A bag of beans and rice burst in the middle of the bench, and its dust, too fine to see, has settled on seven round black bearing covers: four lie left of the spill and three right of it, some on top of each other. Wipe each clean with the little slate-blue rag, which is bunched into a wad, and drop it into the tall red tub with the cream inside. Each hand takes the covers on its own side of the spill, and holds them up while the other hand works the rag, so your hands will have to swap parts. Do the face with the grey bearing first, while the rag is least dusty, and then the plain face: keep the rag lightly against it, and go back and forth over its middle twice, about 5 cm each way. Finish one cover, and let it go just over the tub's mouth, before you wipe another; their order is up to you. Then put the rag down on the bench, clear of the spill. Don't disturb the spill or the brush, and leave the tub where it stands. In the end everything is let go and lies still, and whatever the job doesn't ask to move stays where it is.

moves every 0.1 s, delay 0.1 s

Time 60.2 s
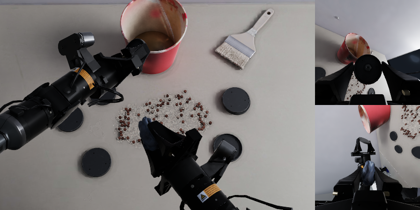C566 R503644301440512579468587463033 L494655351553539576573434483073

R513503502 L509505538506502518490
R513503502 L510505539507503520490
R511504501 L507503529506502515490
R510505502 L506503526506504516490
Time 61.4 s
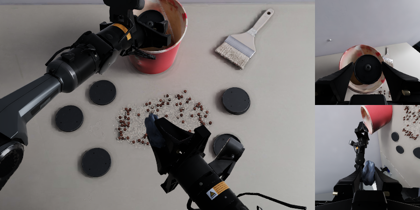C566 R505642302440511580468587464033 L501663375541551575591481463073

R508505502 L499499508502505509490
R508505502 L498499508502504508490
R508504502 L498498508502504508490
R507504502 L498499509502505508490
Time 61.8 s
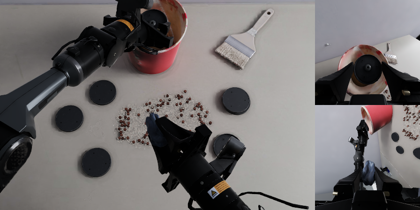C566 R506642302441511580468587463033 L502665377541555573589492456073

R506504502 L497499509502505508490
R505504501 L497498506502503505521
R505504501 L496496504501501502521
R505504501 L495494504501499501517
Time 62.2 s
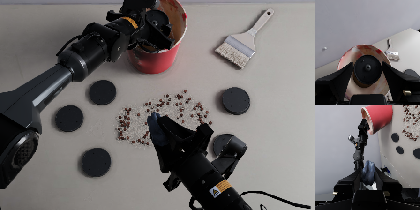C566 R506641302441512580468587463033 L504666378542557571587499450091

R505504501 L495494503
R504504501 L495496503
R502503500 L495497502
L496497502
